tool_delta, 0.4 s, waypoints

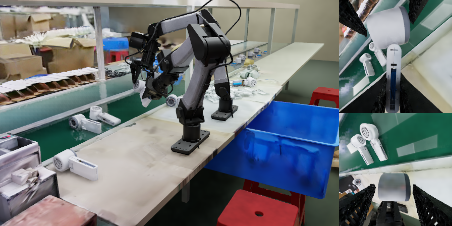R -128 310 1312, -28 92 -29, 70 40 59, 78. L -102 354 1229, -61 65 45, 79 50 35, 20. Camera 460, 0 33 95, 100 0 0

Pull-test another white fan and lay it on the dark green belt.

R499502515500500500499 L500500500500500500480
